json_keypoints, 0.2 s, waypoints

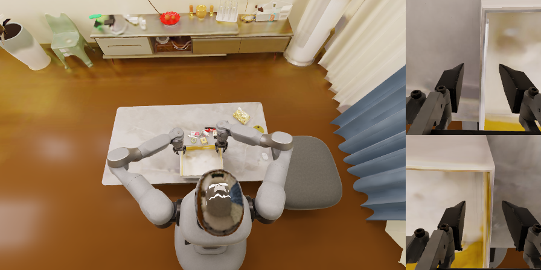R 423 -97 95, -20 0 -98, 0 -100 0, 41. L 421 199 95, -7 1 -100, -1 -100 -1, 41. Camera -32 38 1398, 42 -1 -91, -4 -100 -1
{"right": {"points": [446.5, -96.6, 212.7, 422.8, -66.3, 95.0, 422.7, -127.6, 95.2]}, "left": {"points": [429.0, 198.0, 214.9, 420.6, 168.9, 94.9, 421.4, 229.7, 95.5]}}

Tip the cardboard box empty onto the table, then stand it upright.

{"right": {"points": [444.4, -96.8, 229.3, 422.2, -65.3, 111.4, 422.1, -128.7, 111.5]}, "left": {"points": [429.4, 197.5, 232.7, 423.0, 166.0, 112.7, 423.3, 229.8, 112.9]}}
